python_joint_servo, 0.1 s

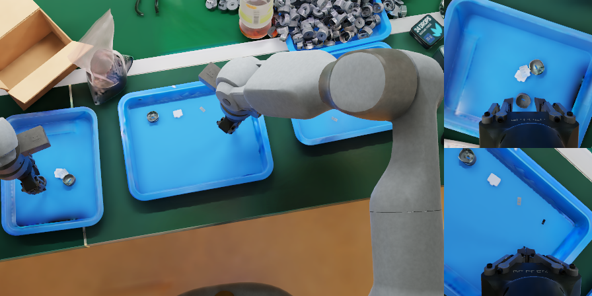R joints -144 -87 60 79 133 -36 7, 502 -66 16, 7 2 -100, 68 -73 3, 2. L joints 138 37 -54 -90 -52 28 34, 425 389 17, 0 -1 -100, -95 -32 0, 40. Camera 90 12 1250, 28 -3 -96, -12 -99 0
right.servo_j([-2.522, -1.524, 1.056, 1.378, 2.325, -0.621, 0.115])
right.gripper.move(0.002)
left.servo_j([2.414, 0.641, -0.950, -1.569, -0.916, 0.485, 0.586])
left.gripper.move(0.040)

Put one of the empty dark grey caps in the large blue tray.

right.gripper.move(0.000)
left.servo_j([2.412, 0.662, -0.921, -1.563, -0.938, 0.468, 0.566])
left.gripper.move(0.039)
